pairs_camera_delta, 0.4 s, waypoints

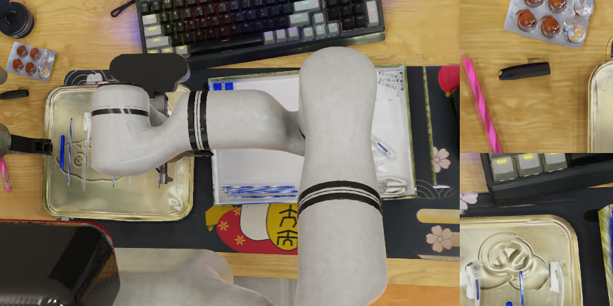R -60 -4 862, 15 8 99, 99 2 -15, 13. L -314 -6 900, 15 8 99, 99 1 -15, 15. Camera 862, -15 -8 -99

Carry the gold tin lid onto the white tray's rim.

R: position x=+0 y=+1 z=+6 rotation rx=+0.0 ry=-0.5 rz=+0.1 grip=-7 | L: position x=+1 y=+1 z=+6 rotation rx=+0.0 ry=-0.1 rz=+0.0 grip=-8
